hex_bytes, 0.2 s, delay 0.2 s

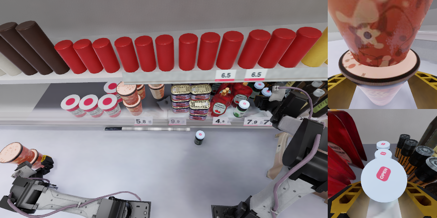R 462 612 468, 5 40 91, 100 -1 -6, 43. L -780 762 208, -53 6 84, 84 -2 54, 93. Camera 700, -7 82 57, 100 8 0

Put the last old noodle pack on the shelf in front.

7F280480A7F680380F99D807808800800800800000
